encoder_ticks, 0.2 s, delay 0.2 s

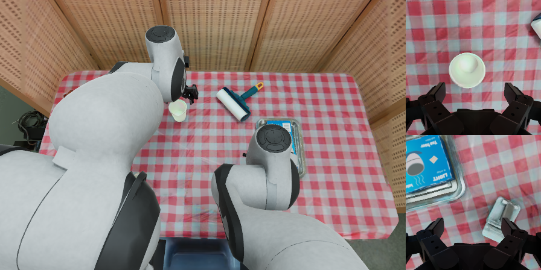R joints -26 -22 51 -166 24 148 59, 322 -169 124, 0 -9 -100, -97 23 -2, 85. L joints -49 21 37 -120 -20 137 -45, 569 112 150, 3 -2 -100, 0 -100 2, 85. Camera 150 -10 878, 37 3 -93, 6 -100 -1
1747,1792,2627,156,2318,3728,2724,85,1485,2291,2471,680,1821,3611,1535,85

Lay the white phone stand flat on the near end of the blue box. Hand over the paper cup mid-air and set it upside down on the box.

1768,1753,2765,143,2439,3659,3051,85,1508,2346,2461,713,1795,3602,1529,85
